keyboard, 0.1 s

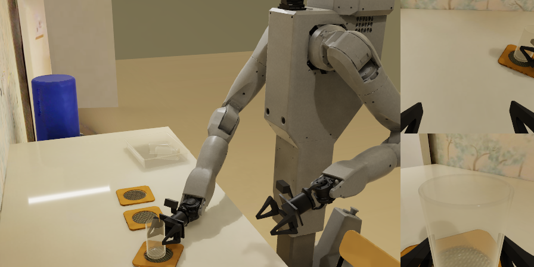R -145 847 1305, -53 3 -85, -85 -1 53, 63. L 200 725 1195, -87 38 -31, -34 0 94, 89. Base. Head -12 57. Camera 912, 0 34 94, 100 0 0

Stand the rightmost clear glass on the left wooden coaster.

R> s1 x13
